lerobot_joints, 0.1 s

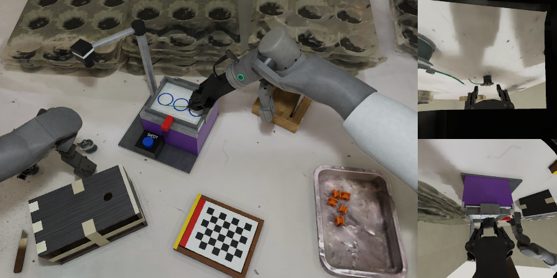R joints 87 18 -87 -56 -126 -34 -48, 586 41 159, 18 65 -74, -97 26 -1, 28. L joints -104 47 135 -83 12 33 -72, 481 472 45, 12 61 -78, -98 18 0, 55. Camera 125 21 752, 51 -1 -86, -3 -100 0
{"right_j1.pos": 86.9, "right_j2.pos": 18.0, "right_j3.pos": -87.2, "right_j4.pos": -55.7, "right_j5.pos": -126.1, "right_j6.pos": -34.0, "right_j7.pos": -48.0, "right_grip.pos": 38, "left_j1.pos": -104.0, "left_j2.pos": 46.8, "left_j3.pos": 134.9, "left_j4.pos": -83.1, "left_j5.pos": 11.7, "left_j6.pos": 33.0, "left_j7.pos": -72.5, "left_grip.pos": 76}

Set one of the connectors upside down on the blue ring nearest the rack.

{"right_j1.pos": 85.6, "right_j2.pos": 18.1, "right_j3.pos": -87.6, "right_j4.pos": -55.7, "right_j5.pos": -126.2, "right_j6.pos": -33.1, "right_j7.pos": -47.3, "right_grip.pos": 20, "left_j1.pos": -101.4, "left_j2.pos": 46.8, "left_j3.pos": 134.7, "left_j4.pos": -80.8, "left_j5.pos": 11.4, "left_j6.pos": 32.3, "left_j7.pos": -70.2, "left_grip.pos": 73}
